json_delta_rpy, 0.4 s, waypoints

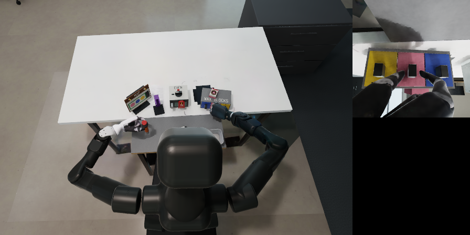R 549 -220 57, 77 -4 -64, 5 100 -1, 26, tips 1 95 167, 0 141 179, -12 94 122, -29 102 125, -46 106 121. L 386 191 168, -43 -90 -2, 90 -43 2, 22, tips -2 108 157, -2 156 162, 11 110 106, 31 106 108, 49 108 108. Camera -92 20 1174, 46 0 -89, -2 -100 -1

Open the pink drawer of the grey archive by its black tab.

{"right": {"position": {"x": 12.0, "y": 1.3, "z": -7.0}, "rotation": {"roll": 0.0, "pitch": -0.5, "yaw": 0.4}, "grip": 0.35, "thumb": {"thumb_x": 0.0, "thumb_y": 0.3, "thumb_z": -0.1}, "index": {"index_x": 0.0, "index_y": -0.7, "index_z": -0.2}, "ring": {"ring_x": 0.0, "ring_y": 0.0, "ring_z": -0.1}}, "left": {"position": {"x": 0.2, "y": 0.0, "z": 0.3}, "rotation": {"roll": 0.0, "pitch": -0.1, "yaw": 0.0}, "grip": 0.00, "thumb": {"thumb_x": -0.2, "thumb_y": -0.9, "thumb_z": 0.3}, "index": {"index_x": 0.0, "index_y": -0.8, "index_z": -0.1}}}
